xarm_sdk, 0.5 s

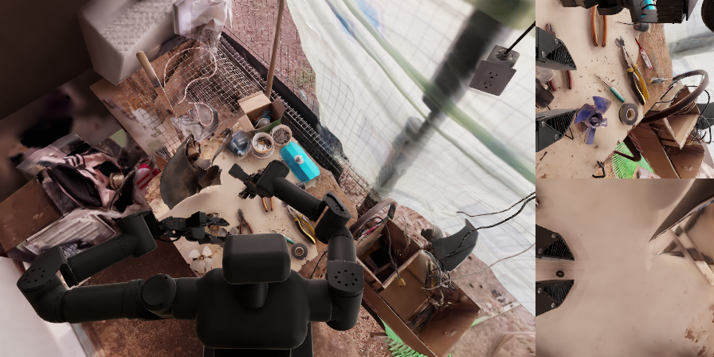R 481 77 17, 20 34 -92, 86 -51 0, 23. L 249 120 189, 12 -76 -64, -99 -15 -1, 47. Camera -43 -29 1354, 40 0 -91, 3 -100 1
right.set_servo_cartesian([480.5, 77.3, 16.9, -179.8, -23.5, 59.0])
right.set_gripper_position(182)
left.set_servo_cartesian([248.7, 120.1, 189.5, -179.5, -50.1, -81.7])
left.set_gripper_position(371)

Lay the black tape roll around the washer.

right.set_servo_cartesian([435.7, 30.6, 48.5, -179.9, -23.9, 63.4])
right.set_gripper_position(675)
left.set_servo_cartesian([248.7, 120.1, 189.5, -179.6, -50.0, -81.5])
left.set_gripper_position(361)
